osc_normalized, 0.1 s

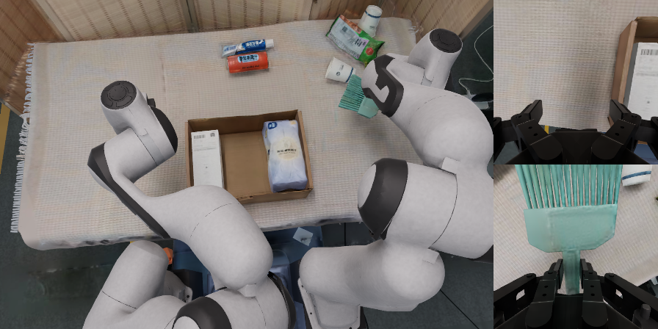R 467 -464 177, 2 1 -100, 83 -56 1, 21. L 376 232 213, 0 8 -100, 6 -99 -8, 85. Camera 9 -17 1184, 30 -2 -95, -9 -100 -1

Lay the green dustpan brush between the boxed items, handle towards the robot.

[-0.020, 0.069, -0.004, -0.003, -0.004, -0.036, 0.99, 0.000, 0.062, 0.013, -0.018, 0.001, 0.000, -1.00]
